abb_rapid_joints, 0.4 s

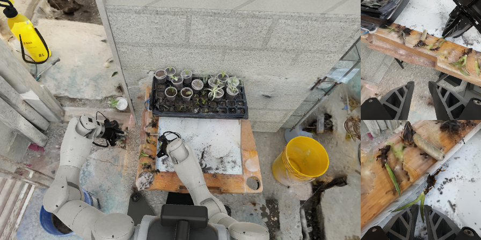R joints -67 -104 66 -65 -30 51 32, 488 122 15, 39 41 -82, 73 -69 0, 11. L joints 46 -33 -49 -67 -12 18 -73, 493 327 142, 22 -51 -83, -92 -40 0, 21. Camera -12 15 1296, 47 1 -88, 5 -100 2
T_ROB_R: MoveAbsJ [-67.3,-104.4,66.0,-65.2,-30.3,50.8,31.5], vmax, fine, tool0;
T_ROB_R: g_MoveTo 10.6;
T_ROB_L: MoveAbsJ [45.5,-32.7,-48.8,-67.1,-12.3,17.9,-73.4], vmax, fine, tool0;
T_ROB_L: g_MoveTo 21.4;

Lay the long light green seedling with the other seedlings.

T_ROB_R: MoveAbsJ [-66.9,-105.0,66.6,-63.9,-30.1,50.5,30.8], vmax, fine, tool0;
T_ROB_R: g_MoveTo 0.3;
T_ROB_L: g_MoveTo 22.0;
